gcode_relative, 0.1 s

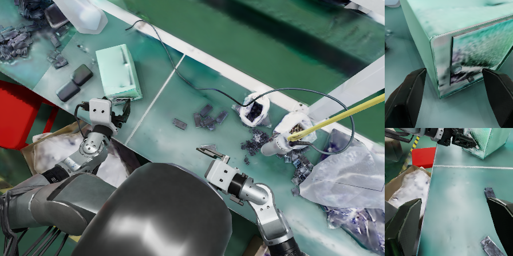R 154 36 101, -7 94 -34, 100 7 0, 62. L 191 313 40, 86 34 -39, 37 -93 0, 57. Camera 110 13 728, 18 11 -98, 54 -84 0

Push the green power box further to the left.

T1 G91 G1 X0.0 Y0.0 Z0.0 A0.0 B0.0 C0.0 S62.2
T2 G91 G1 X1.8 Y2.8 Z0.0 A-0.1 B0.2 C-1.3 S55.8
